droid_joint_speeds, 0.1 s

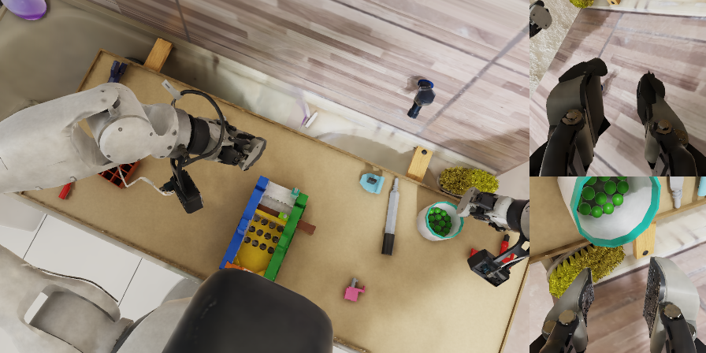R joints -125 39 128 -79 -126 -15 -73, 473 -310 136, 8 41 -91, 8 91 41, 40. L joints 109 26 -137 -121 122 -12 43, 385 110 259, 34 -65 -68, 48 74 -47, 22. Camera 189 1 1060, 19 8 -98, 40 -91 0

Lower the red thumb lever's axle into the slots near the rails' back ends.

[0.04, 0.08, -0.14, 0.09, -0.11, 0.16, -0.09, 0.68, 0.00, 0.00, 0.00, 0.00, 0.00, 0.00, 0.00, 0.81]
